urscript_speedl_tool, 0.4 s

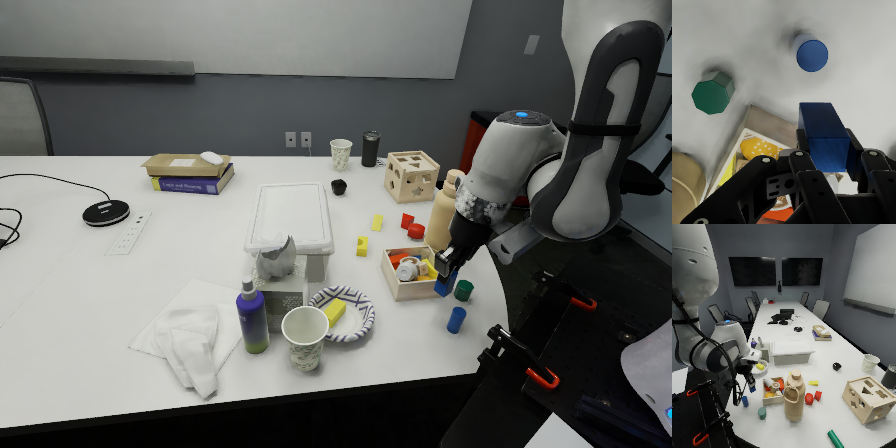R 259 476 508, -8 99 7, -79 -2 -61, 29. Camera 605, 2 57 82, 100 -4 0

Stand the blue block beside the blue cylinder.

speedl(in_tool([0.032, 0.003, 0.102, 0.00, 0.00, -0.04]), a=5)
rq_move(255)
